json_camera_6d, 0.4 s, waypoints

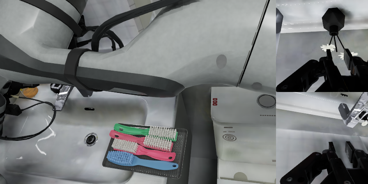R -174 -131 593, 9 13 99, -98 16 7, 25. L -420 -50 1000, 45 -21 87, -89 -8 44, 26. Camera 715, -29 -61 -74
{"right": {"position": [-0.174, -0.131, 0.593], "rotation": [0.154, 0.977, -0.146, -0.984, 0.165, 0.067], "gripper": 0.025}, "left": {"position": [-0.420, -0.050, 1.000], "rotation": [0.023, 0.975, 0.221, -0.895, -0.079, 0.440], "gripper": 0.026}}

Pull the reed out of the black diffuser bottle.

{"right": {"position": [-0.174, -0.131, 0.593], "rotation": [0.154, 0.977, -0.146, -0.984, 0.165, 0.067], "gripper": 0.026}, "left": {"position": [-0.412, -0.052, 1.021], "rotation": [0.026, 0.974, 0.224, -0.895, -0.077, 0.439], "gripper": 0.026}}
